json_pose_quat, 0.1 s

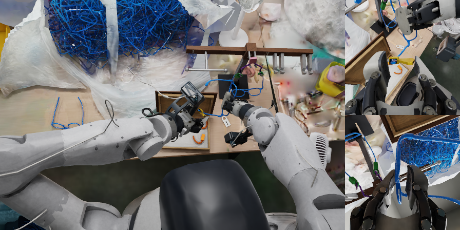R 422 -126 258, 64 37 -67, -7 90 43, 17. L 355 -34 301, 48 -70 -52, -76 -63 14, 42. Camera 45 54 1144, 34 0 -94, 2 -100 0
{"right": {"position": [0.422, -0.126, 0.258], "rotation": [0.341, 0.044, 0.913, 0.219], "gripper": 0.017}, "left": {"position": [0.355, -0.034, 0.301], "rotation": [0.263, 0.804, -0.339, 0.412], "gripper": 0.042}}

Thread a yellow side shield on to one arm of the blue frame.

{"right": {"gripper": 0.000}, "left": {"position": [0.356, -0.035, 0.292], "rotation": [0.323, 0.806, -0.286, 0.405], "gripper": 0.000}}
